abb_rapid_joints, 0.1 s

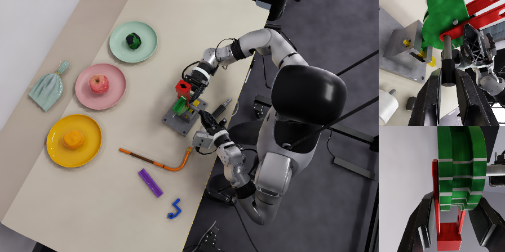R joints -68 -52 88 22 -92 36 -54, 308 -13 141, 14 99 -2, -99 14 0, 35. L joints 5 25 -23 -46 -85 18 29, 231 6 111, 77 -59 -23, -10 -46 88, 15. Camera 153 304 972, 12 -27 -96, -91 -40 0
T_ROB_R: MoveAbsJ [-68.3,-51.7,88.5,21.7,-91.7,35.5,-53.6], vmax, fine, tool0;
T_ROB_R: g_MoveTo 35.5;
T_ROB_L: MoveAbsJ [5.5,25.2,-23.1,-45.6,-84.5,17.6,29.5], vmax, fine, tool0;
T_ROB_L: g_MoveTo 14.8;

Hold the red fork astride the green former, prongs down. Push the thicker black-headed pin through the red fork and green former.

T_ROB_R: g_MoveTo 0.0;
T_ROB_L: MoveAbsJ [4.4,24.8,-22.8,-44.7,-85.6,17.6,29.8], vmax, fine, tool0;
T_ROB_L: g_MoveTo 0.0;
